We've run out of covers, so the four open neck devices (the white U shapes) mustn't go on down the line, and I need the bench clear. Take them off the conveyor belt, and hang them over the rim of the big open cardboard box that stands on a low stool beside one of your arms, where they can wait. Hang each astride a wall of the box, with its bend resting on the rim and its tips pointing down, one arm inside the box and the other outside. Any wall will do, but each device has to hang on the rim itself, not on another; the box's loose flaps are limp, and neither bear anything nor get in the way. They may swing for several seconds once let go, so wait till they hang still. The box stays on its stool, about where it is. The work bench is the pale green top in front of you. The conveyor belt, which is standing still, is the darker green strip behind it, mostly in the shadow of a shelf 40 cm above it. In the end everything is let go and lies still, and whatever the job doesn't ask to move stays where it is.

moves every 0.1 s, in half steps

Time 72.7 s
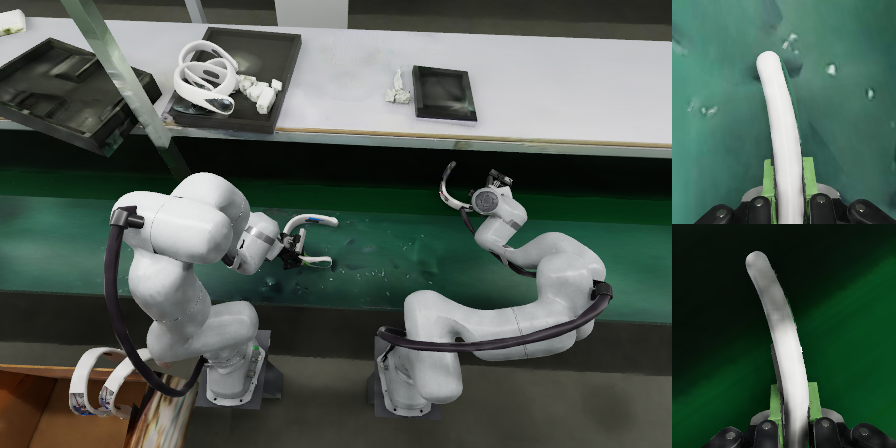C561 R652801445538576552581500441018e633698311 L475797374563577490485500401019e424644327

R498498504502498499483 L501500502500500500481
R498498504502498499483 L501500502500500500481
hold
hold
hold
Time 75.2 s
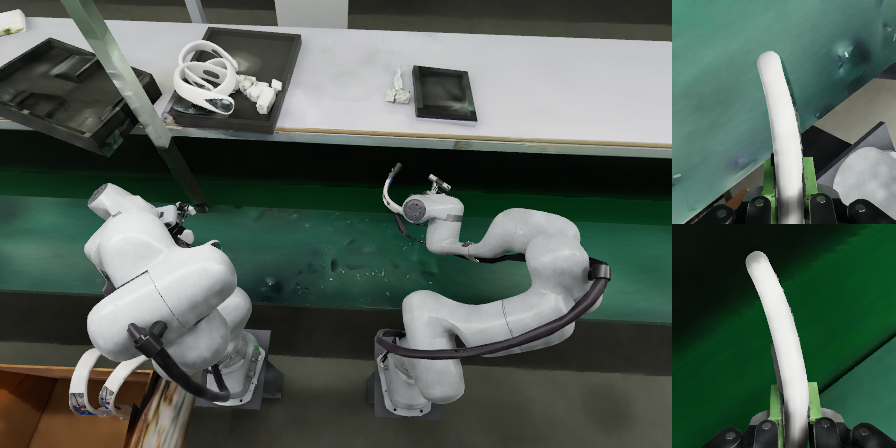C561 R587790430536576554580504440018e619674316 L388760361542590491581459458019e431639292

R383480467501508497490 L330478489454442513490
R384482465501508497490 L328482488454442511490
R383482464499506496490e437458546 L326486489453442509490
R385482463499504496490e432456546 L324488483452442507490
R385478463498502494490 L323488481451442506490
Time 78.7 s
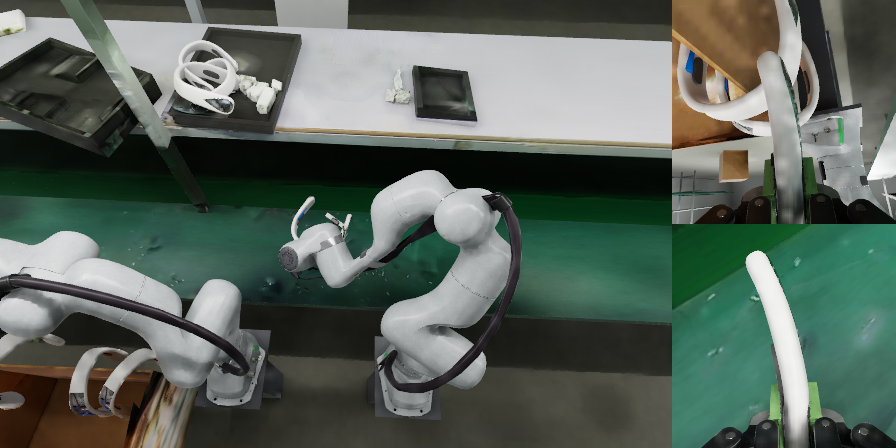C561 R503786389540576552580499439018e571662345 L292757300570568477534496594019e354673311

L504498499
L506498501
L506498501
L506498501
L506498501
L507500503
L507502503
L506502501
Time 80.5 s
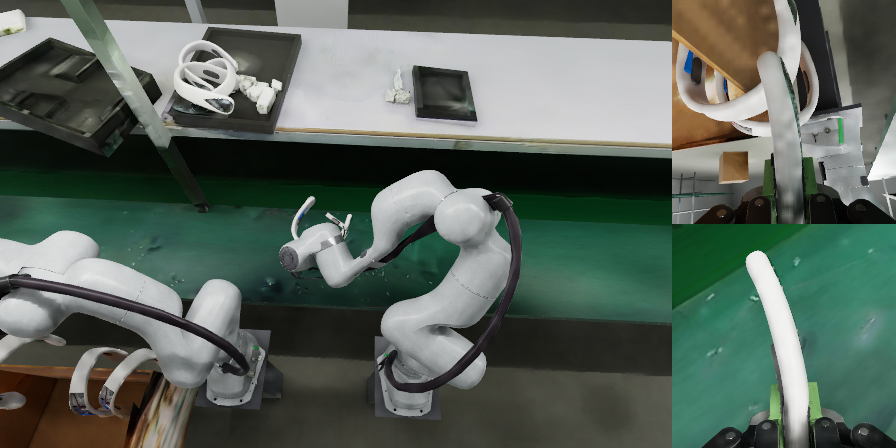C561 R503786389540576551580499439018e571662346 L293759300569569478535495594019e355673310

R487556499 L502628499
R486562500 L502656499498500497490
R482552502 L500672500
R483542506 L497676502
R484526508 L494660502
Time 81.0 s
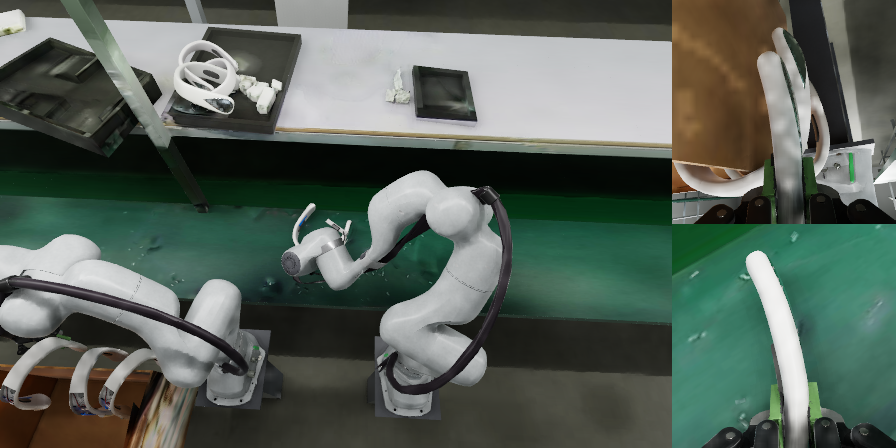C561 R503795387540577550580498440018e569666350 L294785300569568477537494593019e350680312

R486514512506502501490 L492640503
R486508512506502501490 L489608502
R488504510506502501490 L487584502
R488504510507502500490 L482562502
R489504509507502500490 L481550503
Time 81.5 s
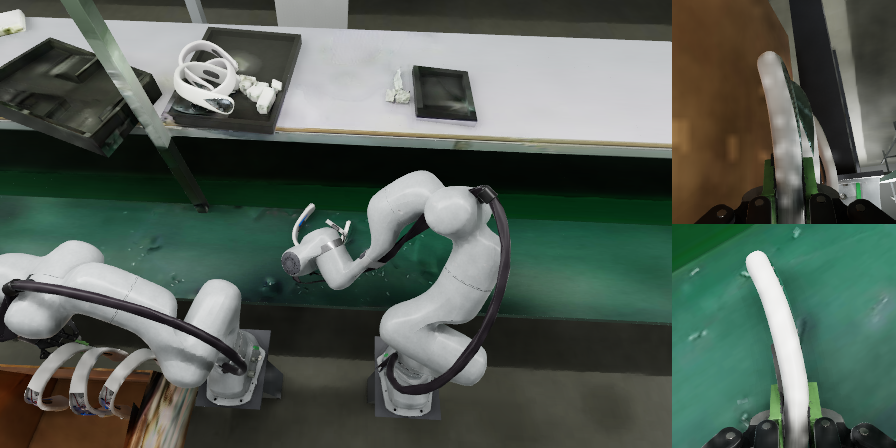C561 R503796388539577551580499440018e568668351 L296803300570568476537494593019e346689313

R490504507 L481534503
R493502504 L481526503
L481520503
L482516502
R504500502500500500537 L483516504498494501535
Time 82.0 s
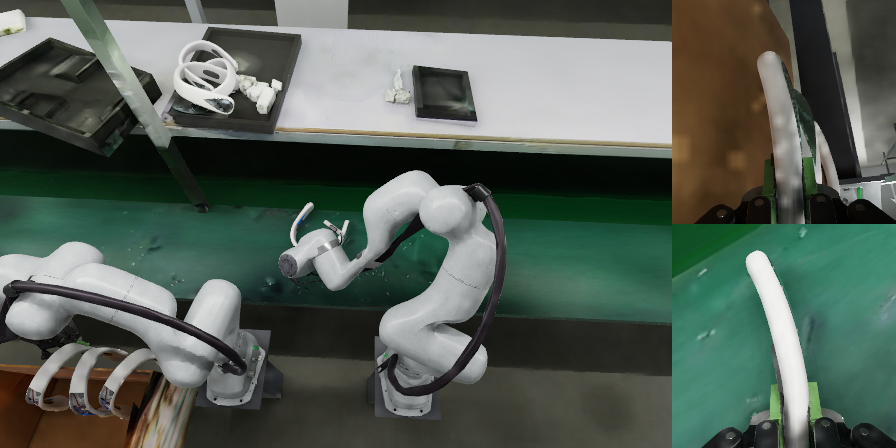C561 R501797389540576552580500440018e566668352 L295804300569568477537494593019e345691313

R504500499500500500537 L485518503497494499536
R504500499498500501537 L487516502497496499536
R503500498498500501527 L488510503499498498527
R503500498498500501513 L489504505500500500514
R503500498 L492498505
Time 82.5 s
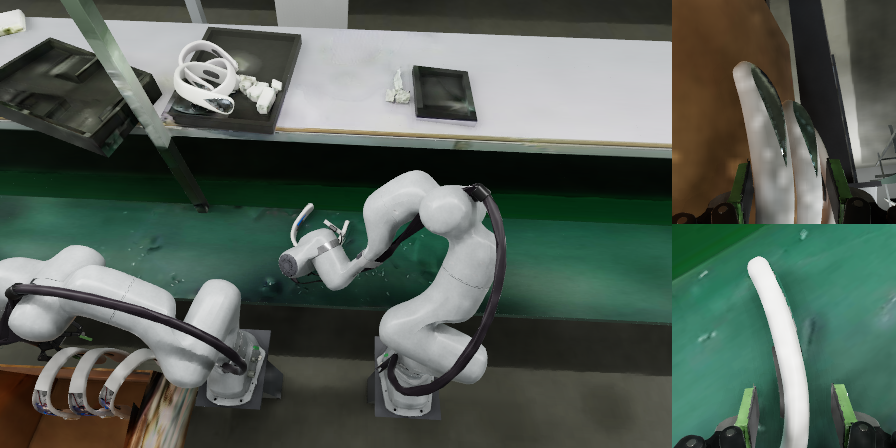C561 R501797389540575552580500440055e566668352 L294807300570568477535495594054e344694313

R503500498 L495494503
R502500496 L501492502
R502500496 L503494501
R499500496 L504496499
R498500494 L504496499
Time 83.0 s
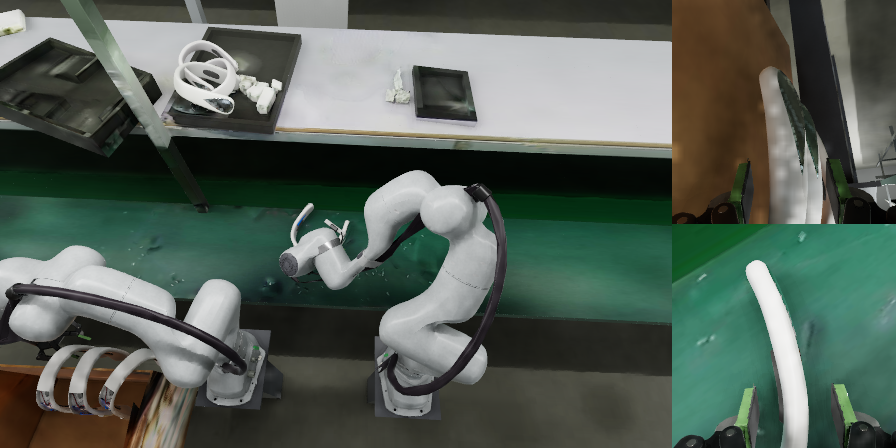C561 R502796389540575552579500439055e567668352 L293807300570568477535495594054e344695313

R498502494 L504496499
R500502493 L504496499
R501502494 L504496499
L504496499
L504496499
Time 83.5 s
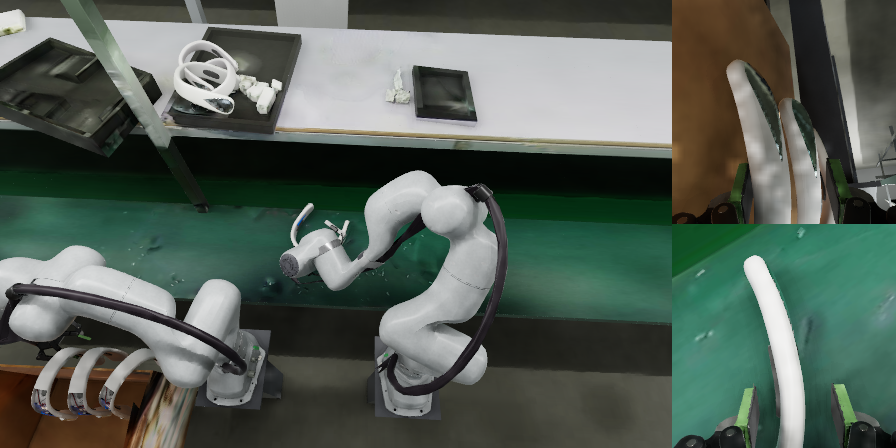C561 R502797388539576552580500439055e567668352 L293807300570568477535495594054e344695313

L504496499
L504496499
L504496499
L504498499
L504498499
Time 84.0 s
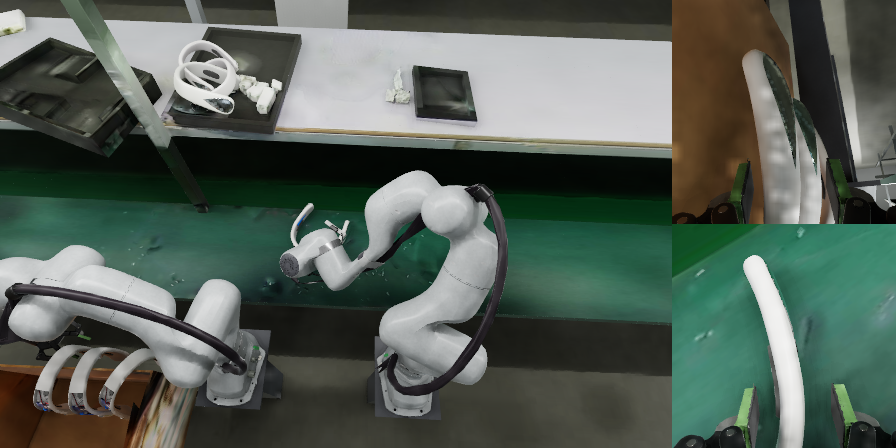C561 R502797388539576552580500439055e567668352 L293806300570568477535495594054e344694313

hold
hold
hold
L497504499
L496504501
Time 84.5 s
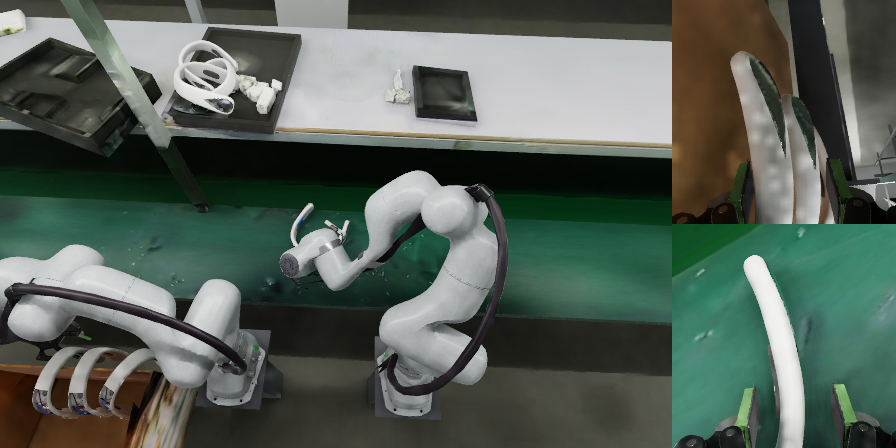C561 R502797388539576552580500440055e567668352 L294806300570568478535495594054e344693312

L496504501
L496504501
L496504501
L497504499
hold
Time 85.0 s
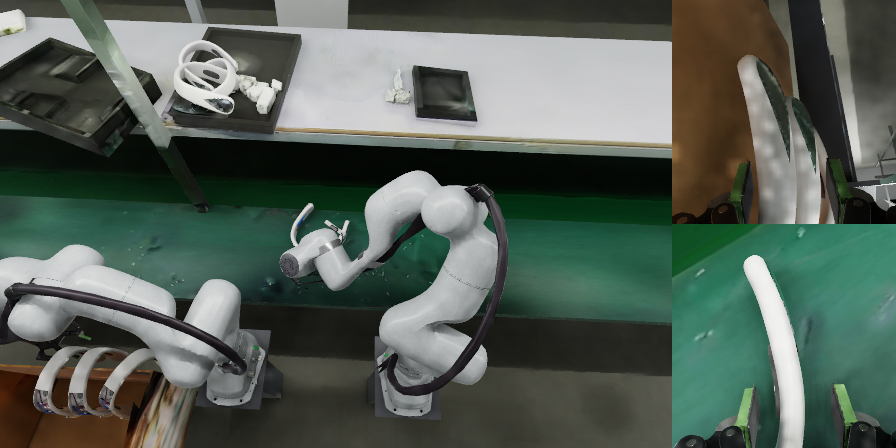C561 R502797388539576552580500440055e567668352 L293806300570568478535495594054e344693313

hold
hold
hold
hold
hold
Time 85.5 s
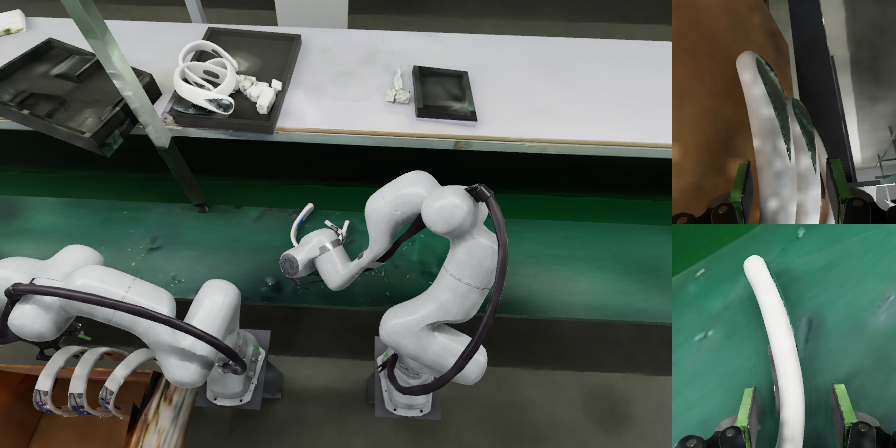C561 R502797388539576552580500440055e567668352 L293806300570568478535495594054e344693313

hold
hold
hold
hold
hold
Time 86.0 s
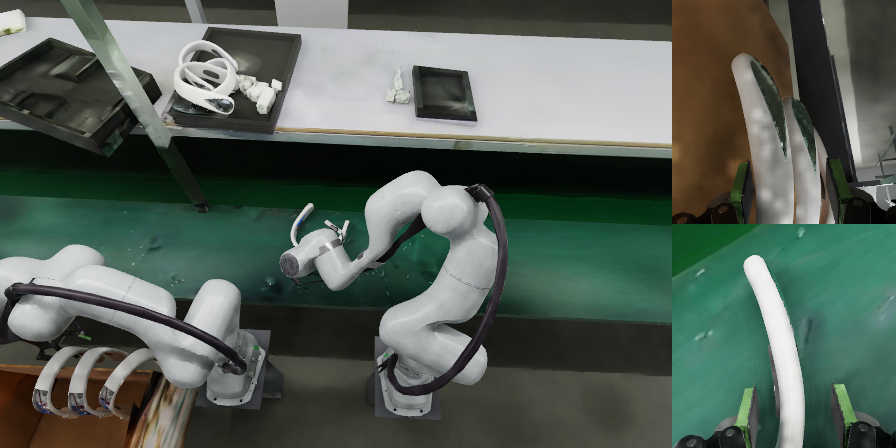C561 R502797388539576552580500440055e567668352 L293806300570568477535495593054e344693313

hold
hold
hold
hold
hold
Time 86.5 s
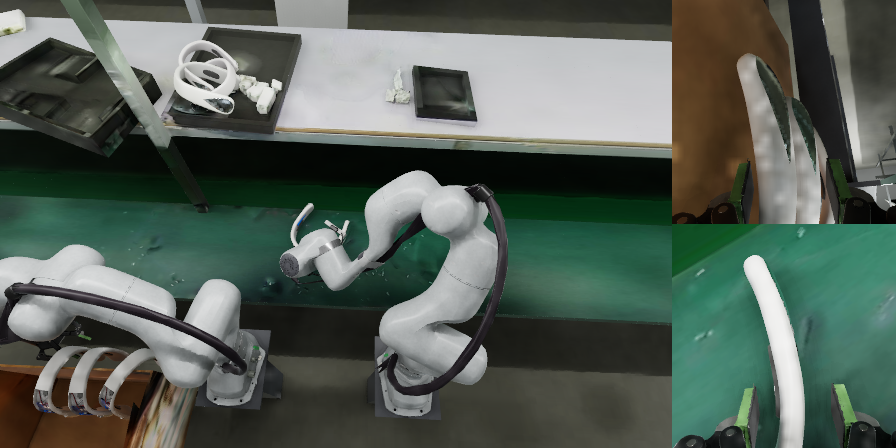C561 R502797388539576552580500440055e567668352 L293806300570568477535495593054e344694313

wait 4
R493482490 L476478496
R487464480500502500500 L453458495
R489446472500504500500 L429426501
R495434470501506497500 L414400508500504500500
R514428474504506495500 L410374516502510503500
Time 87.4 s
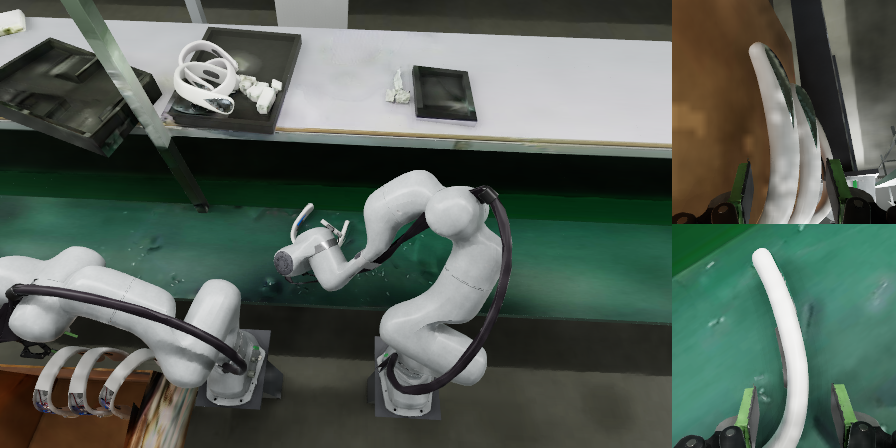C561 R497790384538578549578501438055e568666350 L285796301568569477537495593054e344695312

R529428479505506492500e507438438 L414358518504516507500
R547430484505506492500e518434429 L431352507505520508500
R558430491506506491500 L449350495504522509500
R571436499506508494500 L477366491503520508500
R580442503506508494500 L503376493502518506500
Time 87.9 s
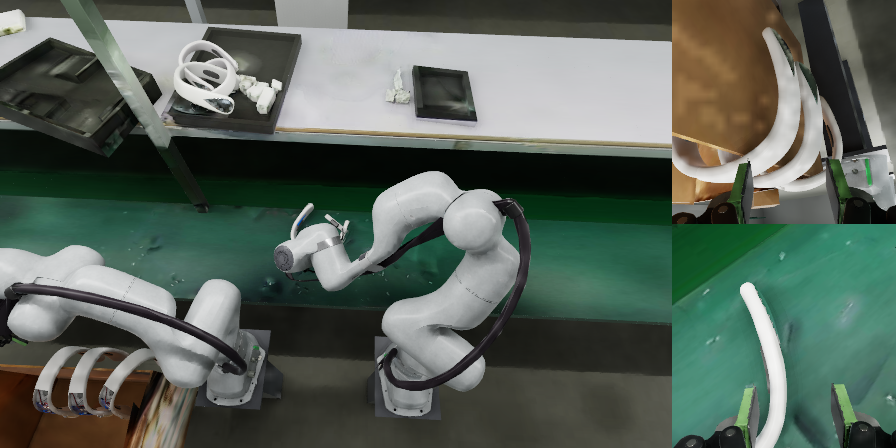C561 R502778382541577548576500435055e574659340 L273773305560575474548493588054e345692313

R595450507504510495500 L533394507502516506500
R605456508504512495500e573472426 L559412517501518504500
R622462511502516496500e586482423 L589432538503522505500
R630464513502516496500 L613446553505526508500
R636468514501518497500 L642462572508532512500
